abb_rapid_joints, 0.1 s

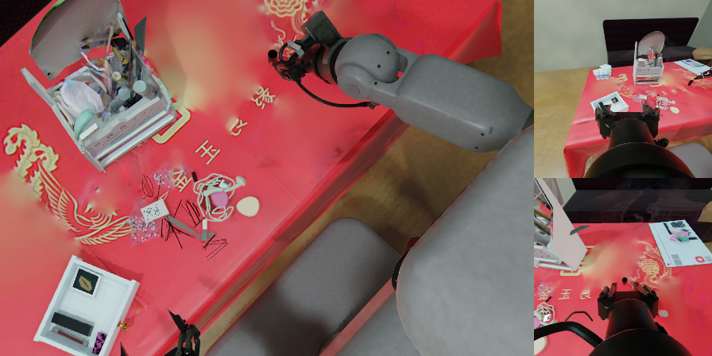R joints -66 56 14 91 45 -41 16, 484 -311 78, 58 1 -82, 2 -100 0, 44. L joints 113 -71 -27 -124 -12 16 -4, 293 208 179, 79 -13 -60, -17 -99 -2, 88. Camera 139 88 1353, 15 -16 -98, -72 -69 0
T_ROB_R: MoveAbsJ [-66.0,56.3,14.4,91.2,44.7,-40.8,16.2], vmax, fine, tool0;
T_ROB_R: g_MoveTo 44.0;
T_ROB_L: MoveAbsJ [112.9,-71.2,-26.8,-123.7,-11.7,15.7,-4.1], vmax, fine, tool0;
T_ROB_L: g_MoveTo 87.8;

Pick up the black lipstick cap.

T_ROB_R: MoveAbsJ [-65.3,56.5,13.7,89.8,44.2,-40.0,15.7], vmax, fine, tool0;
T_ROB_R: g_MoveTo 44.2;
